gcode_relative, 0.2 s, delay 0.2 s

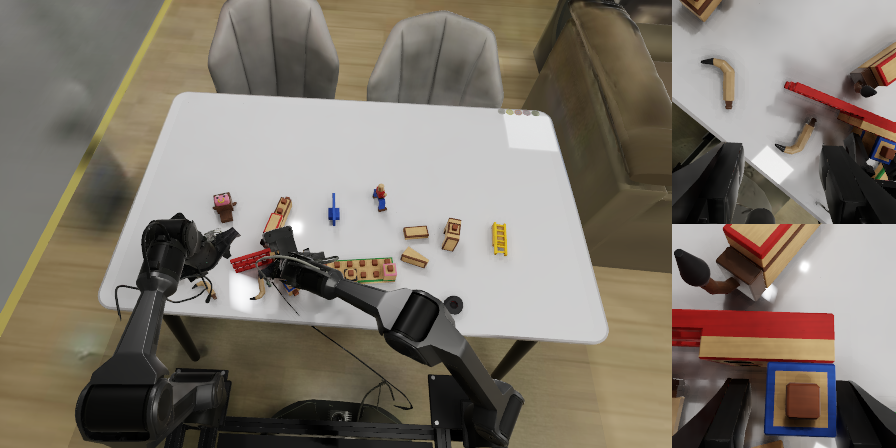R 317 155 45, 46 20 -87, 39 -92 0, 41. L 247 297 177, 26 1 -97, 66 -73 17, 41. Camera -101 13 960, 51 4 -86, 7 -100 0

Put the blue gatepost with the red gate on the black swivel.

T1 G91 G1 X0.1 Y0.5 Z0.0 A-0.1 B0.2 C0.1 S0.0
T2 G91 G1 X0.0 Y0.0 Z0.0 A0.0 B0.0 C0.0 S41.7
